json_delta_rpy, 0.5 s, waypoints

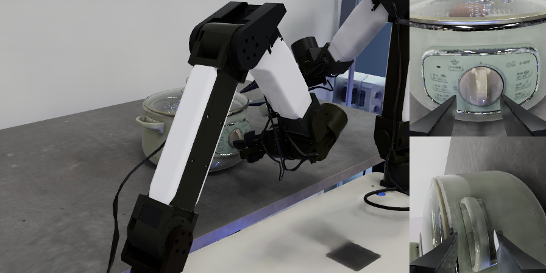R 377 -223 122, 59 73 -35, -23 -26 -94, 29. L 229 -77 84, 97 4 -25, 4 -100 -2, 37. Camera -471 596 457, 73 -59 -35, -63 -78 0

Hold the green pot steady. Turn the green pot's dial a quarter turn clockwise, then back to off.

{"right": {"position": {"x": 0.3, "y": 1.6, "z": -9.8}, "rotation": {"roll": -0.2, "pitch": 1.1, "yaw": -0.5}, "grip": 0.00}, "left": {"position": {"x": 6.2, "y": -2.5, "z": 2.6}, "rotation": {"roll": -0.3, "pitch": -0.6, "yaw": -0.2}, "grip": 0.08}}
